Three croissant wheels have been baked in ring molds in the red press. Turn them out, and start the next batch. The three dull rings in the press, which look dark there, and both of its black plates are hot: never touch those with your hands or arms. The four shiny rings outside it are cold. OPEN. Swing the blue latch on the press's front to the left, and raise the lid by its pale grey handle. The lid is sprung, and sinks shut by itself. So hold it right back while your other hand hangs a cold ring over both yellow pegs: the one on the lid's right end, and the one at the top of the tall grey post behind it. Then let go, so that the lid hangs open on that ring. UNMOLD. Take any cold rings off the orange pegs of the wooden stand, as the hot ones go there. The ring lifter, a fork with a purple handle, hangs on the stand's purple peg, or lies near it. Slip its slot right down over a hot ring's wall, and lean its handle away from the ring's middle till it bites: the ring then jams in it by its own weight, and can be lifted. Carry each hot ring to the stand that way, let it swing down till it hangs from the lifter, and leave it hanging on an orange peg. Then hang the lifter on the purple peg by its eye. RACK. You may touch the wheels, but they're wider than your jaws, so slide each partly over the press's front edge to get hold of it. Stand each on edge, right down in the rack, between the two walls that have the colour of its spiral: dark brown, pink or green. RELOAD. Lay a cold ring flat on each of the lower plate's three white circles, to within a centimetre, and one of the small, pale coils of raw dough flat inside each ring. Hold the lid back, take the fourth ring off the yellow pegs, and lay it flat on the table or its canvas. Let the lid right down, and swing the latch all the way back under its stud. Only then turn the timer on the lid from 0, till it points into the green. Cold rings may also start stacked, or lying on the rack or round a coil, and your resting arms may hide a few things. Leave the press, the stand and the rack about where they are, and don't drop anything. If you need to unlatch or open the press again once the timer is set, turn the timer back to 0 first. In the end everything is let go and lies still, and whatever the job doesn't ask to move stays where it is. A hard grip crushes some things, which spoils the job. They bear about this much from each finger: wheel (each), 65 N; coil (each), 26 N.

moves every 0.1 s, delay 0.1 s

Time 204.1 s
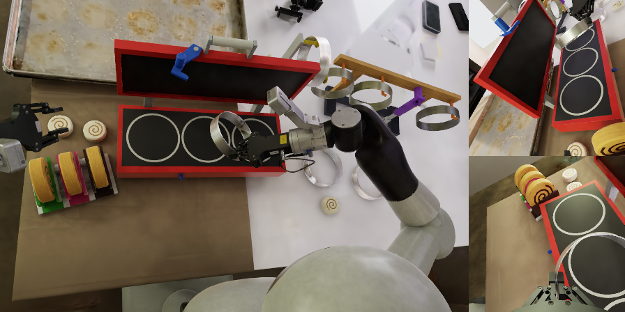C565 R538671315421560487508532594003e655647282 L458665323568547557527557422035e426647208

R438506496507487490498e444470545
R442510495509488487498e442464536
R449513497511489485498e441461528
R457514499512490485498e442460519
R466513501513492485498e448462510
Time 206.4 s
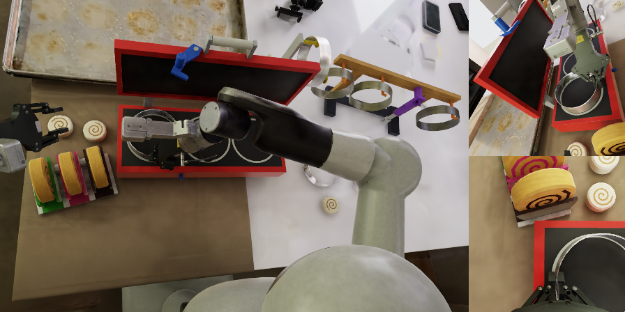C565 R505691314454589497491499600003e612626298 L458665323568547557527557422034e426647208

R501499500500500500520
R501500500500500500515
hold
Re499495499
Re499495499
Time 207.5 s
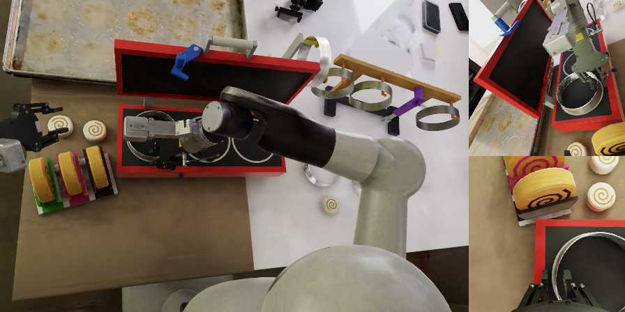C565 R508688314452588497489498599022e617623296 L458665323568547557527557422034e426647208

R547452502505498506500e555477480
R543456498505498506500e551482477
R530469497504498504500e535489482
R513486499e514495492
R502496499
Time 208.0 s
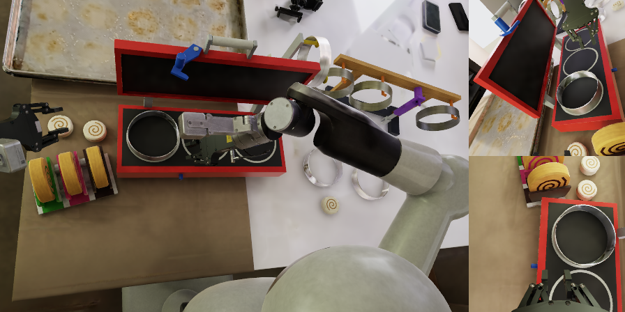C565 R525671314446584500486491599022e636616290 L458665323568547557527557422034e426647208

hold
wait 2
R503499502e503501499
R512500507499502501500e510504497
R524501514499504502500e521508493
R537503519499506502500e530513488
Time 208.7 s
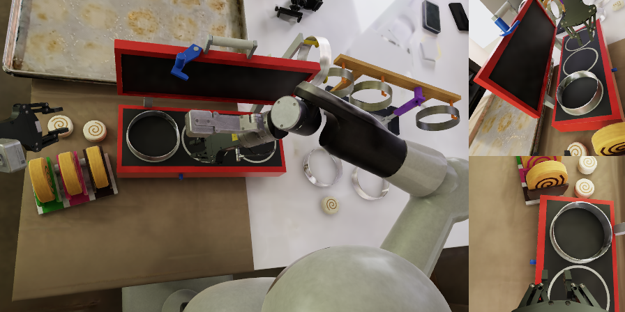C565 R532671318445583502489491599022e644619287 L458665323568547557527557422034e426647208

R548506522499508502500e537517483
R558508523499509503500e543521476
R567512521499510503500e546523469
R576517517498512502500e546525462
R581521510498513501500e544526456
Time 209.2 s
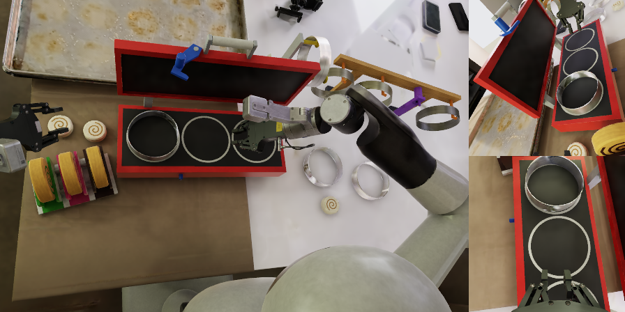C565 R560675329443582510504491600022e661627275 L458665323568547557527557422034e426647208

R583524503497513500500e540526450
R583527495496513499500e534525446
R581528488496513498500e528523443
R577528480496512498500e522520441
R571527475496512497500e516517442
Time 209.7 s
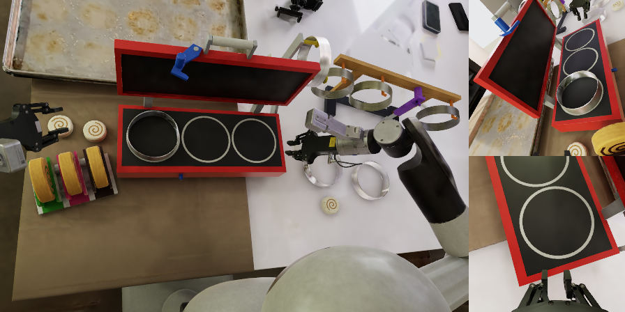C565 R606690326450585518527496596022e679639248 L458665323568547557527557422034e426647208

R563525472496511497500e510514446
R552522471496509498500e505510453
R541519474496508498500e502508462
R530514479496506498500e500505472
R517508487498504499500e499503484
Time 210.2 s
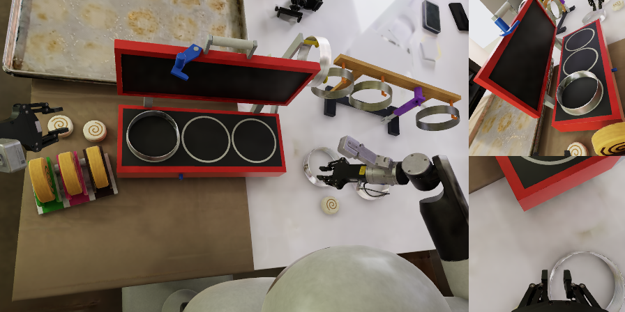C565 R627699315456588519540500592022e683644229 L458665323568547557527557422034e426647208

R506503494e500501493
R501501498
hold
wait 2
R501514500e500499501
R502538500e500499501
